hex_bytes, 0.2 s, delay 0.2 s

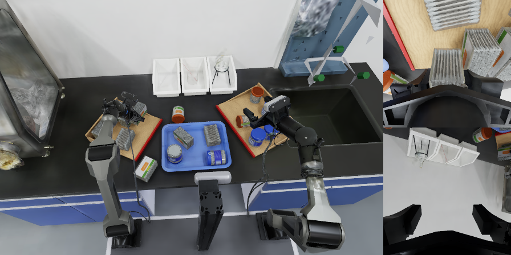R 234 666 535, -48 29 83, -86 6 -51, 83. L -296 931 690, 16 87 47, -91 -5 41, 46. Camera 1032, -1 83 55, 100 1 0

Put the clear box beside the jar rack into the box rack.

80C7FE8078067FE8050008058087FC817805805AA5
